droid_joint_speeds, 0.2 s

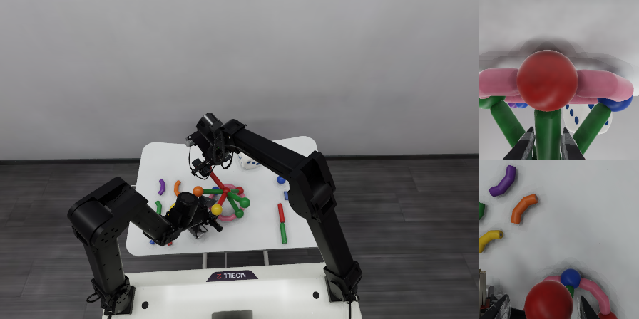R joints 43 126 110 -51 -10 0, 368 65 161, 13 38 -91, 69 -70 -19, 46. L joints -40 108 25 47 5 -174, 282 36 56, 53 -59 -60, 75 67 1, 17. Camera -101 -23 925, 54 -2 -84, -5 -100 -1

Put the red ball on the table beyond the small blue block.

[0.00, 0.02, 0.02, -0.01, -0.01, -0.03, 0.96, 0.00, -0.02, 0.00, -0.02, 0.00, 0.00, 1.00]
